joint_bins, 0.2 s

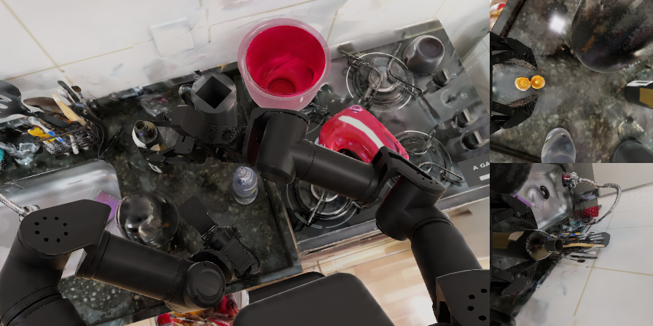R joints -46 -17 54 -96 -44 42 0, 542 166 295, 49 75 -44, 84 -55 0, 59. L joints -91 24 -134 -138 154 -59 65, 285 80 148, 23 10 -97, 41 -91 0, 52. Camera 156 45 1170, 28 -8 -95, -28 -96 0

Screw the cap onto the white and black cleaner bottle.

128 128 128 128 128 128 128 48 130 128 127 131 128 129 126 141
